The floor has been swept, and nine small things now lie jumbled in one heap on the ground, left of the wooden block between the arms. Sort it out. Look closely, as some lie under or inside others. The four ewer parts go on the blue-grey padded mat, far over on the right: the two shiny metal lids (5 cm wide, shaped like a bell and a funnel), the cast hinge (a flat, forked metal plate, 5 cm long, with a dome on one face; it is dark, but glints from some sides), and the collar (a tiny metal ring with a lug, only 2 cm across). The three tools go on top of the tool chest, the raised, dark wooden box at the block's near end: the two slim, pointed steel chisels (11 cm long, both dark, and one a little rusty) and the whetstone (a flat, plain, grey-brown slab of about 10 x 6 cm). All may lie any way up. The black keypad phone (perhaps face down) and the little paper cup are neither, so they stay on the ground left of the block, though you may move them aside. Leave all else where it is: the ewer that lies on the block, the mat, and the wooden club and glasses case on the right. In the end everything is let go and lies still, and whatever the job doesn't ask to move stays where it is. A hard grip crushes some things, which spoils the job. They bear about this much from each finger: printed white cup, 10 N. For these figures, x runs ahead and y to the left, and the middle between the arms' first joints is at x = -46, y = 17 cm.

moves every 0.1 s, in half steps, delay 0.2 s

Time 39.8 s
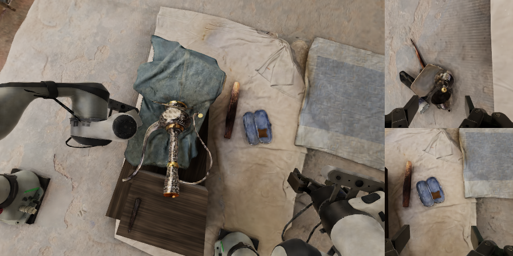C580 R583666249513589544596499474087e525617110 L411736294456589514586546479070e348603264

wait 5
L495514503
L487526505497500497500
L472554510496500493500
L459576517496500491500
L455582520496502493500
L459580517497502495500
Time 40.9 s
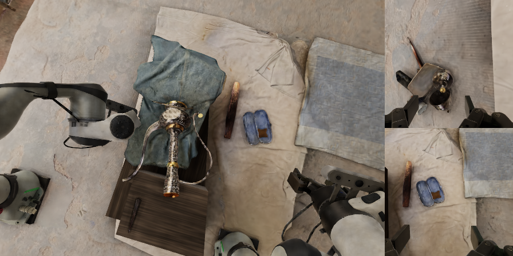C580 R583666249513589544596499474087e525617110 L408741294459590513587543478070e347603265

L472568512
L484560510
L491552506
L497548505
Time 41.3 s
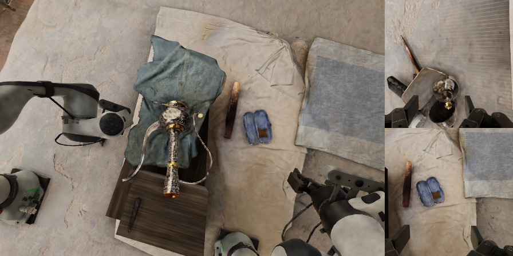C580 R583666249513589544596499474087e525617110 L401750296461591513588541477070e346604267

L499544504
L501540506
L503536505
L503532503
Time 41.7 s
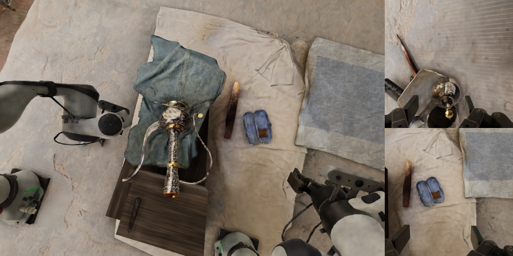C580 R583666249513589544596499474087e525617110 L400753296461591512588541477070e347605269

L505528503
L507526503
L507524503
L507524503
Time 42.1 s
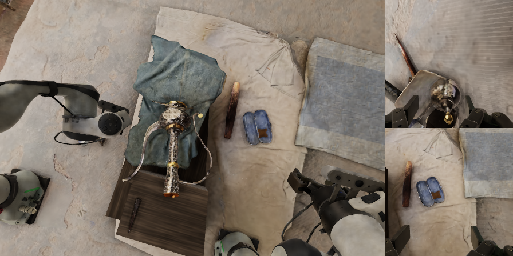C580 R583666249513589544596499474087e525617110 L399755297461591512588541477070e347606270

L507524503
L507524503
L506522501498498500460
L508516500498498500460
L509508504500500500460
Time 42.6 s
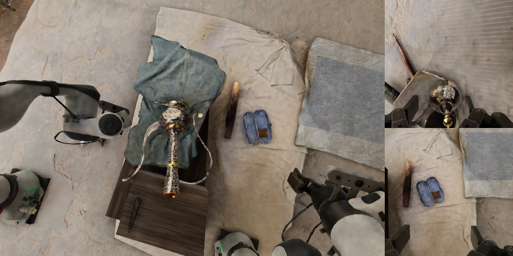C580 R583666249513589544596499474087e525617110 L399757297461591512588541477070e348607271

L510502506500500500460
L505500505500500500460
L502500502500500500460
L502488502500500500460
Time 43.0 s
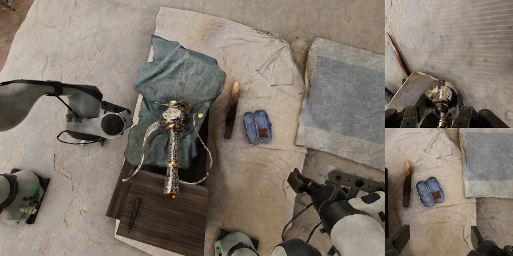C580 R583666249513589544596499474087e525617110 L400758297461591512589540477048e349608272

L502476502
L504450501
L504426499
L499380488
